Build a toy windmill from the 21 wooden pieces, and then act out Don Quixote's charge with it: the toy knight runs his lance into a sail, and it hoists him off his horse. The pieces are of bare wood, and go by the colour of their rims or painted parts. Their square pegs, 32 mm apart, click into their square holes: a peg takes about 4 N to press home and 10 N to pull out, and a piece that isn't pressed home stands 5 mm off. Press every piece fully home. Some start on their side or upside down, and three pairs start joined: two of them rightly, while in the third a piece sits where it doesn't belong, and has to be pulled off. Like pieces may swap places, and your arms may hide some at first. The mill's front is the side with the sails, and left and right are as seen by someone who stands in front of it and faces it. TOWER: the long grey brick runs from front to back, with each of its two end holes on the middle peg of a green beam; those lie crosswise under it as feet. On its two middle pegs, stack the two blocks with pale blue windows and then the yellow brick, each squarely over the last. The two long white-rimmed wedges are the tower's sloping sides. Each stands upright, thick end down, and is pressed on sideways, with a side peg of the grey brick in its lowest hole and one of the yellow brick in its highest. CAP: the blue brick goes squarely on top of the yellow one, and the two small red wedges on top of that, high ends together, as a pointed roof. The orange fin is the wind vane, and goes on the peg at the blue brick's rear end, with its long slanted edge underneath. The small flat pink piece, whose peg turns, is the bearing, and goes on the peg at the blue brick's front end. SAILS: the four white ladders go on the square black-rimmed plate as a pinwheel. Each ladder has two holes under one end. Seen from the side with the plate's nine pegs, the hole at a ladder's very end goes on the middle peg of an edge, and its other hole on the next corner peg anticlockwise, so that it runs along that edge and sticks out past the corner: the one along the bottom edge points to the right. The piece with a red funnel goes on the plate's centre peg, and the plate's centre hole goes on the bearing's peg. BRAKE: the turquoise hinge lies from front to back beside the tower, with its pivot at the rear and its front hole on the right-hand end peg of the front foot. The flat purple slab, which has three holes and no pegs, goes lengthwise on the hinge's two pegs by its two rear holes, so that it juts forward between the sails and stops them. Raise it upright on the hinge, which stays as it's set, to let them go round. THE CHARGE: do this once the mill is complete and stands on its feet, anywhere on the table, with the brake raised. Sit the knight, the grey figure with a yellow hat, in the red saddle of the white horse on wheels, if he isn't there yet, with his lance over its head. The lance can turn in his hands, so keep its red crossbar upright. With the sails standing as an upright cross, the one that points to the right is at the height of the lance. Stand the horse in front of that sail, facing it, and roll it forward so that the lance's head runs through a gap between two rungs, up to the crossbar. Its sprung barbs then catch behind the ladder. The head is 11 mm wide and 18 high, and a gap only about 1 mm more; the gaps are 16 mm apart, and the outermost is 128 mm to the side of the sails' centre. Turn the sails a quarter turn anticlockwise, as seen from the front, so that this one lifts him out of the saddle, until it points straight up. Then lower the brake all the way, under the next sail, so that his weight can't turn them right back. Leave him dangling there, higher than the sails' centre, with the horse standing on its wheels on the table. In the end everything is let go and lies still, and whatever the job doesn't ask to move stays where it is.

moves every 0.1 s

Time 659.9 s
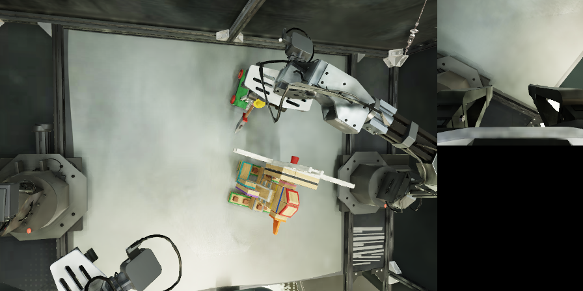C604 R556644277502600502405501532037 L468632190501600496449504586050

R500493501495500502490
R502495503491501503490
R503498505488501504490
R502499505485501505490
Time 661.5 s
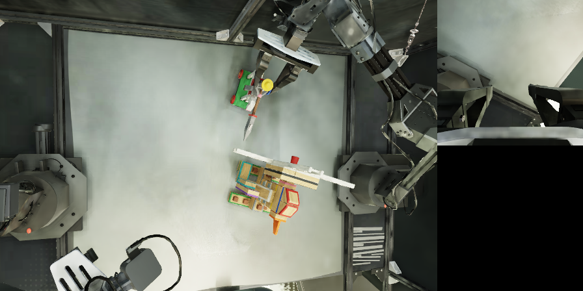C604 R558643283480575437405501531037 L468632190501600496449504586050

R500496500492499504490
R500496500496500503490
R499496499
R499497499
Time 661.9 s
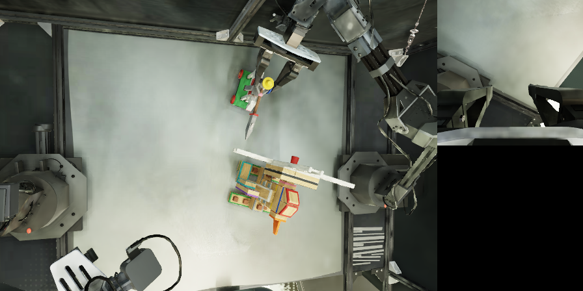C604 R559643283479572434405500531037 L468632190501600496449504586050

R500497499
R500497498
R500497499
R500498499
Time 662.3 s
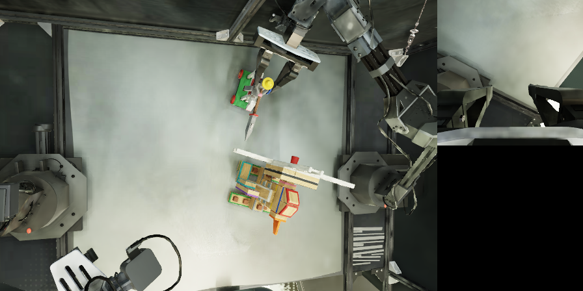C604 R558643283478572434405500531037 L468632190501600496449504586050

hold
hold
hold
hold
R500498500
R500498500
hold
hold
R500498500
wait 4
R501501500
R501503501
R501504502499500500490
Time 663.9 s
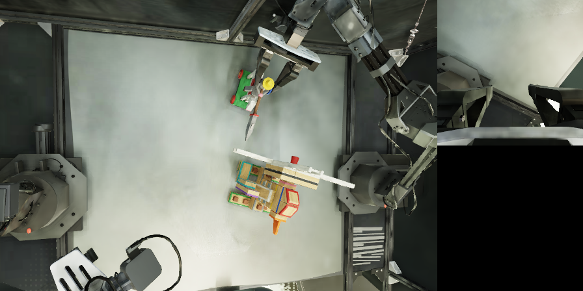C604 R559642283478571433405500531037 L468632190501600496449504586050

R501507502
R501509504
R500511504498500500490
R501512505
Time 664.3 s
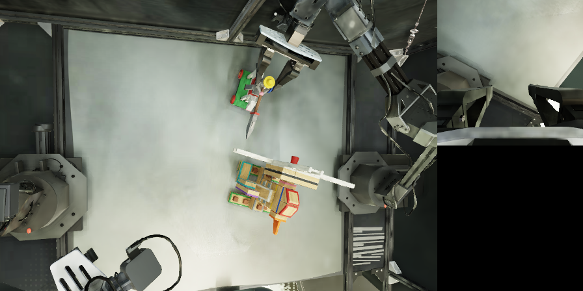C604 R559643284477571433405499531037 L468632190501600496449504586050

R500513505
R500513504
R499512503
R498511501
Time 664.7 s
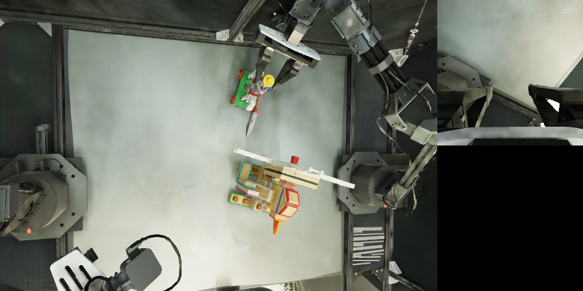C604 R560644285477570433405500532037 L468632190501600496449504586050

R499510501
R499509501
R499510501
R499509501
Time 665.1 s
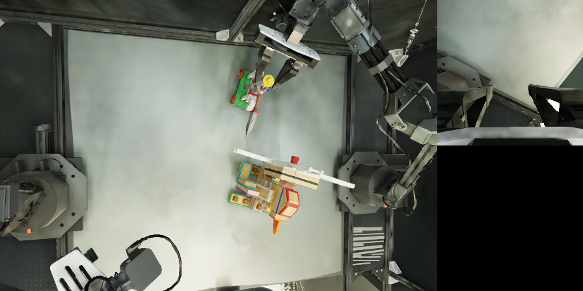C604 R559645285477570433405499531037 L468632190501600496449504586050

R499509501
R499507501
R499504501
R500502501
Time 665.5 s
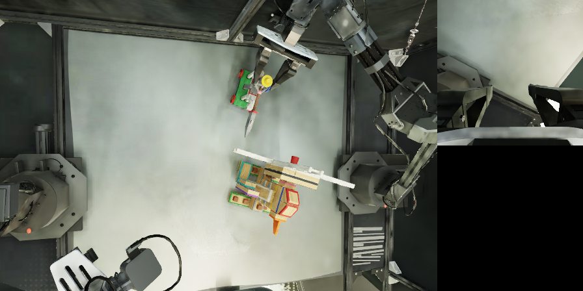C604 R559646285478570432405500531037 L468632190501600496449504586050

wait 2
R500502500
hold
R500502499
R500502499
R500502499500500500518
R499502499500500500518
R499501499500500500516
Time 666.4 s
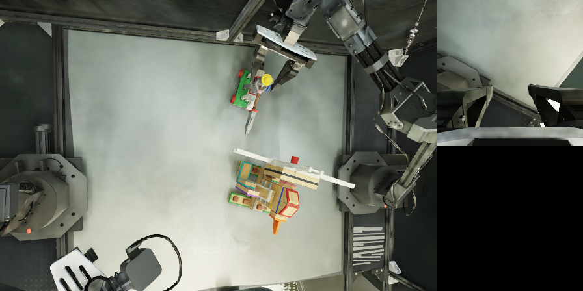C604 R559647286477571433405499531052 L468632190501600496449504586050

R501499498
R500499498
R500498499
R500498499
R500498499
